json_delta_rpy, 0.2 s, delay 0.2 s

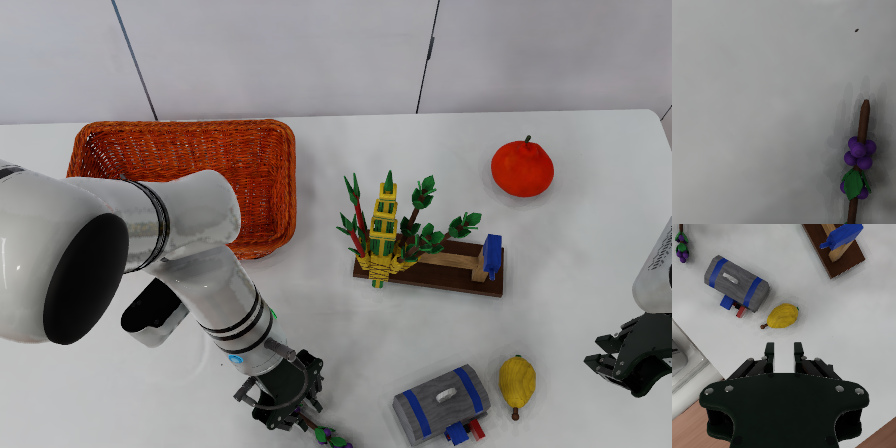R 293 -262 192, 20 27 -94, 78 -63 -1, 17. L 279 25 50, -21 -28 -94, 79 -62 0, 19. Camera 110 -6 764, 50 -1 -87, -2 -100 0

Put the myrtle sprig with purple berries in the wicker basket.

{"left": {"position": {"x": 0.4, "y": -0.3, "z": -5.8}, "grip": 0.31}}
